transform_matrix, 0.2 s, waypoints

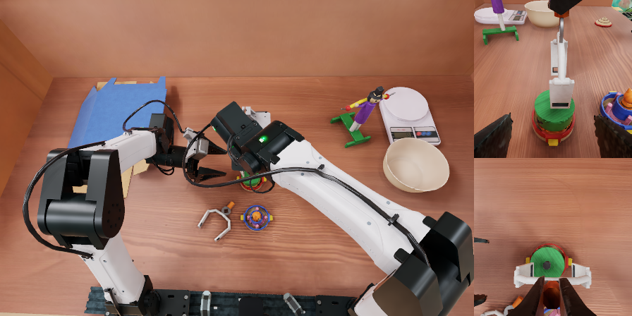R 339 -4 186, 47 0 -88, 0 -100 0, 13. L 345 84 124, 0 -96 -28, -100 1 0, 62. Camera 49 6 752, 44 5 -90, 3 -100 -4
right matrix: 0.882 -0.001 0.470 0.339 -0.001 -1.000 0.000 -0.004 0.470 0.000 -0.882 0.186; gripper: 0.013
left matrix: -0.003 -1.000 -0.005 0.345 -0.281 0.005 -0.960 0.084 0.960 -0.002 -0.281 0.124; gripper: 0.062

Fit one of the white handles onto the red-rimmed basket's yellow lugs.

right matrix: 0.867 -0.007 0.499 0.340 -0.006 -1.000 -0.004 0.002 0.499 0.001 -0.867 0.196; gripper: 0.000
left matrix: 0.008 -1.000 -0.010 0.345 -0.274 0.007 -0.962 0.083 0.962 0.010 -0.274 0.124
